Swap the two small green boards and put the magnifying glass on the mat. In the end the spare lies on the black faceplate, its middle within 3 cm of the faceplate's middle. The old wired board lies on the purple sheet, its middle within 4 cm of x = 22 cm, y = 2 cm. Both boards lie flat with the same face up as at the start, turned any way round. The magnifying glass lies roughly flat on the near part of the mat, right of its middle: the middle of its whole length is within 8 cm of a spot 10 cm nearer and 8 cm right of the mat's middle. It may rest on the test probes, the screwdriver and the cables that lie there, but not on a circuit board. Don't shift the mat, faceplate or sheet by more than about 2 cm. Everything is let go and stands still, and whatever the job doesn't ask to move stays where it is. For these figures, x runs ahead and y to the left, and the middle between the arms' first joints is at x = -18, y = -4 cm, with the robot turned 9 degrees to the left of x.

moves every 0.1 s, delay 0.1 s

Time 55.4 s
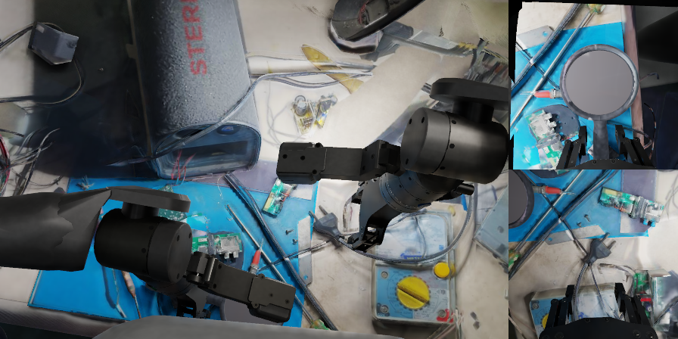C569 R534685301483599503517499599050e607580267 L485700280517598495474500403039e401604285

L497478507500503499500e498470500
L494479512501505499500e498464498
L485479518502509500500
L481477521501512500500
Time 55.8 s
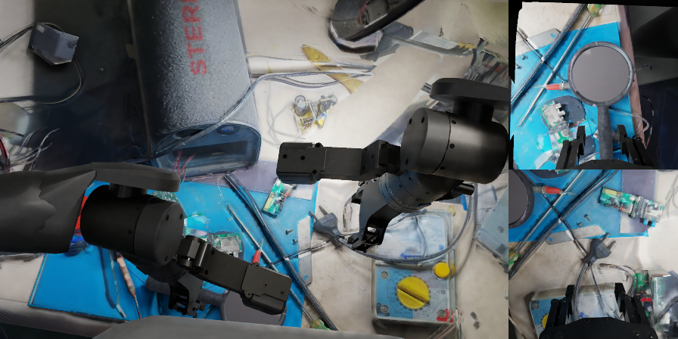C569 R534685301483599503517499599050e607580267 L483691283518598493467500406041e400593284

L476474524501513501500
L473472526501514501500
L476476521501511501500
L480480517502508501500
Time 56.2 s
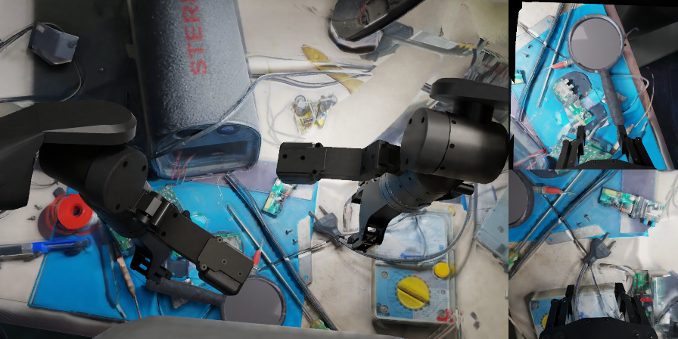C569 R534685301483599503517499599050e607580267 L474681291515598490448499415041e395582278

L489489508501504500500e490502489
L496496504e494506495
hold
hold
